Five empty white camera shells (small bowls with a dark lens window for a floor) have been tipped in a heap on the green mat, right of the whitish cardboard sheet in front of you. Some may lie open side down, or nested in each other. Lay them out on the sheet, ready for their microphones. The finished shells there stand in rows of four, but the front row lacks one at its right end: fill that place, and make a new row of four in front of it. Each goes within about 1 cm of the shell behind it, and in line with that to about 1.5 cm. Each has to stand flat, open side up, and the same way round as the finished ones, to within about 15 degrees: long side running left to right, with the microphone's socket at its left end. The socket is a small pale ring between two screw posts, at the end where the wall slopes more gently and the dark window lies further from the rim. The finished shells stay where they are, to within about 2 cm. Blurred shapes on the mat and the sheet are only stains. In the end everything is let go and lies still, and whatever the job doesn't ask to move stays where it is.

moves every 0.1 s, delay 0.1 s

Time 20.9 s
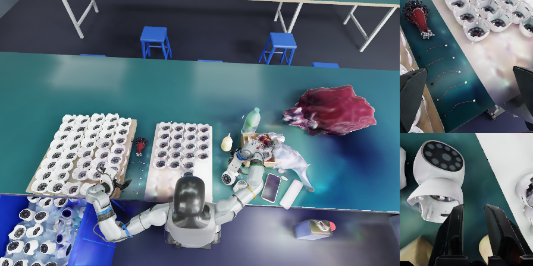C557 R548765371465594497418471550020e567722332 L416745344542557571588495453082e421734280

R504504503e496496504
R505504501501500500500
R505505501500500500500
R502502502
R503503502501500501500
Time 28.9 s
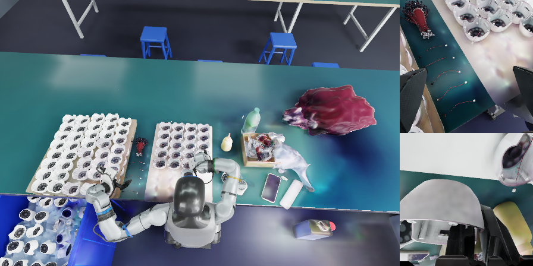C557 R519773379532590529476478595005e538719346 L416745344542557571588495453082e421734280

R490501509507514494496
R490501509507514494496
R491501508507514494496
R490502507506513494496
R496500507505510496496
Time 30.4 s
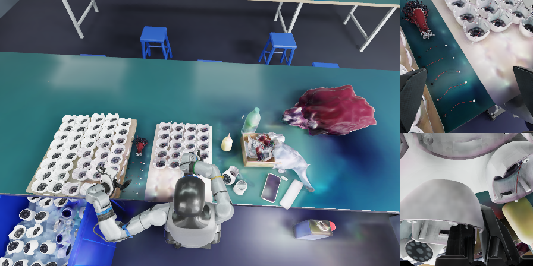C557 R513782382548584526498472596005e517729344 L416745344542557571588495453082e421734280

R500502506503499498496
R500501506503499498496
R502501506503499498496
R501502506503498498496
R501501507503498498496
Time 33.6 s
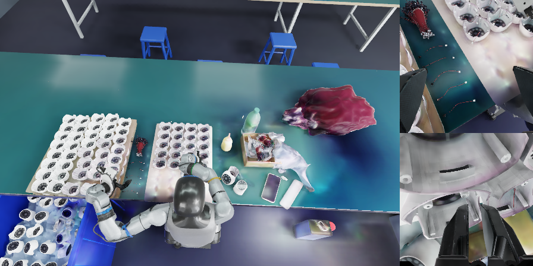C557 R512786386549582529497469595012e514734343 L416745344542557571588495453082e421734280

hold
R500494500
R500488500
R500478500
R498473498
R504480500498498500540
R510492501496495500540
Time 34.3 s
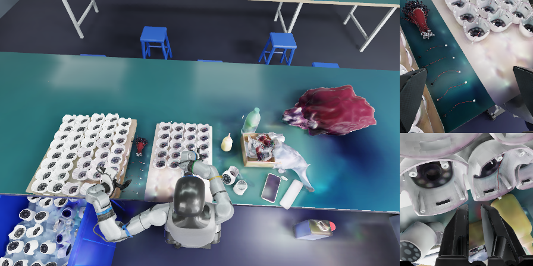C557 R513778387549581531496467594019e516728344 L416745344542557571588495453082e421734280

R514499503496493500540
R512498505496491501530
R510498506497491501518
R508500505496491501507
R509498505498491503500
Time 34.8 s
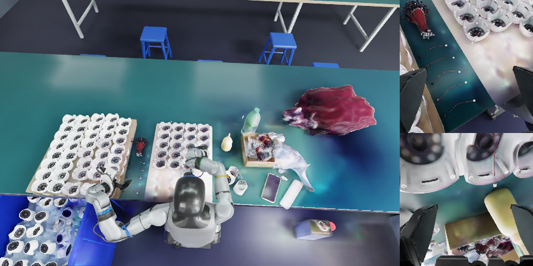C557 R520775390546583532487471595074e526723346 L416745344542557571588495453082e421734280

R511498504498489504500
R511497503498488505500
R509498502497488506500
R503499501498491505500
R503499498498491507500
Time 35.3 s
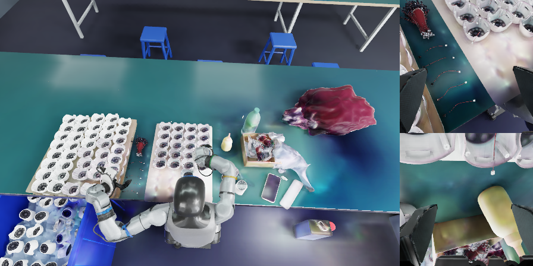C557 R527774392537586535477472593075e539720346 L416745344542557571588495453082e421734280

R504498495499489509500
R508497494499489511500
R499499489500487513500
R499498487501488515500
R498497486501490516500
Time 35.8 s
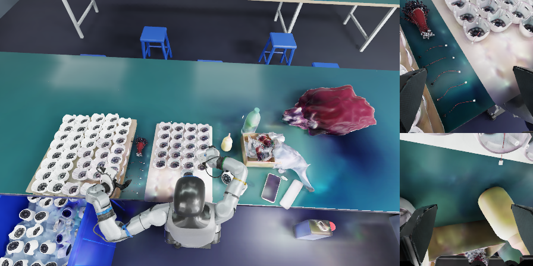C557 R533773389520590539470468590075e552718341 L416745344542557571588495453082e421734280

R492499484501490516500
R492499484502493516500
R490499482502493516500
R491497487502495512500
R489498487503495512500
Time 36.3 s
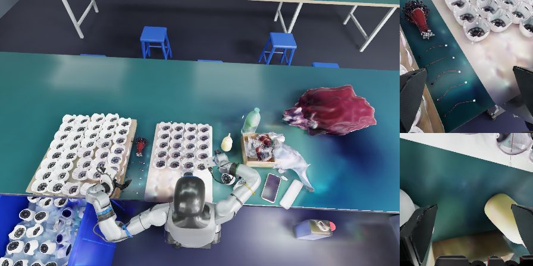C557 R535773382500591542471459587075e565718333 L416745344542557571588495453082e421734280

R492499486503497513500
R495499483503498515500
R491498487503497513500
R491498487504498513500
R492499486504499514500
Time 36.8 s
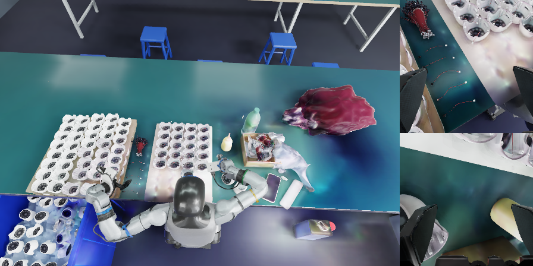C557 R535773378487587547477451584075e571719325 L416745344542557571588495453082e421734280

R494500483504500515500
R493498488504500512500
R493499488504501512500
R493500486505502514500
R497502483505503515500
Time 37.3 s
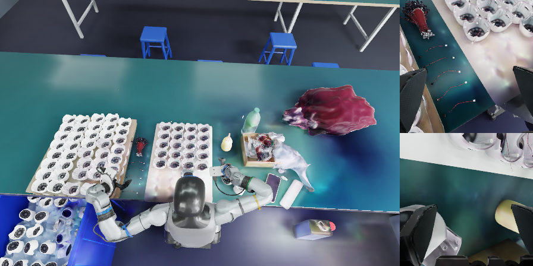C557 R537774372474580554490442581075e576719316 L416745344542557571588495453082e421734280

R494499488504501511500
R495500488504502511500
R497503486504504513500
R499506483504505514500
R498505484505505515500
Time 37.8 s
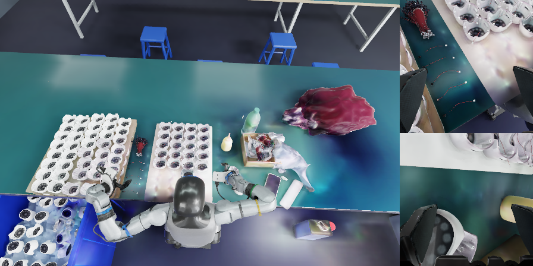C557 R538775367466570563505435576075e577718309 L416745344542557571588495453082e421734280

R500504485506507514500
R501504485506507514500
R502504487506507512500
R504504488505507511500
R505505489505508510500
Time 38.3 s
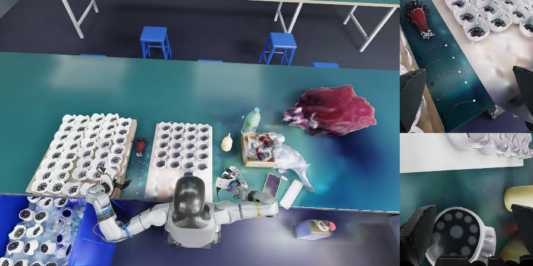C557 R541777362463559572523431568075e578718305 L416745344542557571588495453082e421734280

R504504490504507509500
R504504491503506508500
R503504492502505507500
R503505492502506507500
R502504492502506507500
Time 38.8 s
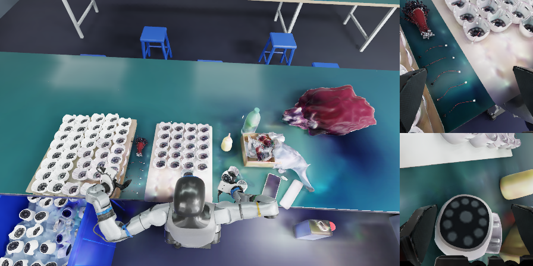C557 R545779359466549580537428559075e579720305 L416745344542557571588495453082e421734280

R502504492501505506500
R502504493501504506500
R501504494500503505500
R501504494500503504500
R501503494500504504500
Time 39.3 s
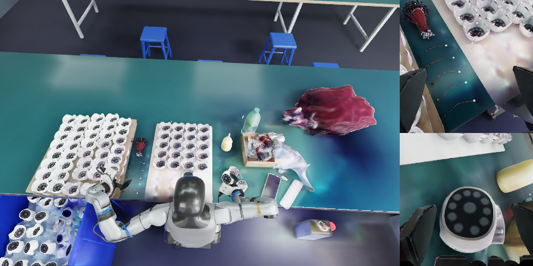C557 R547780357468544584544428554075e579722305 L416745344542557571588495453082e421734280

R501504493499504504500
R501504493499503504500
R501504493499503504500
R500504493499503504500
R501504494499503504500
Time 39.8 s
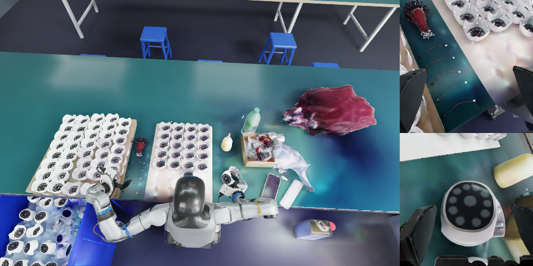C557 R548780356471541586548428550075e579723305 L416745344542557571588495453082e421734280

R501504494500504504500
R501504494500504504500
R501504493499503504500
R502504493499503504500
R501505493499503504500
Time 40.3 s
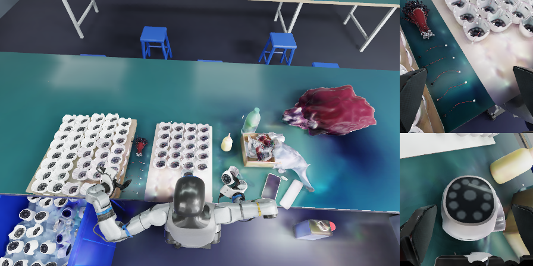C557 R550781355473538589552429546075e579725305 L416745344542557571588495453082e421734280

R500504494499503503500
R499503495498502503500
R499503495498501502500
R498503495498501502500
R498503495498501502500
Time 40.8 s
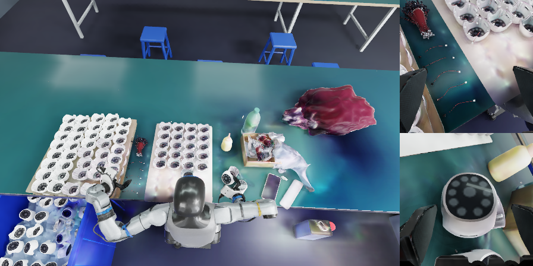C557 R550781355474537589554429545075e579726305 L416745344542557571588495453082e421734280

R498502496
R499502497
R499501498
hold
hold
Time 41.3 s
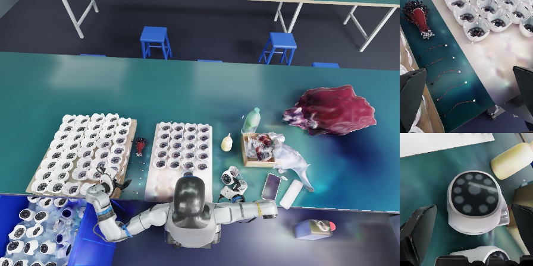C557 R549782354474538589556430545075e580726305 L416745344542557571588495453082e421734280

hold
hold
R499501505499499500500
R497503509
R497505514
R498506517
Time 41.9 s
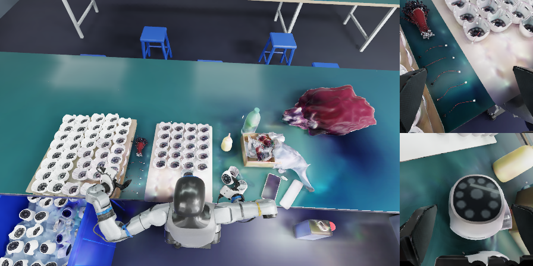C557 R548783355472538588555431547075e579727306 L416745344542557571588495453082e421734280

R499504514
R500503511
R501502510
R500501509
R500500508
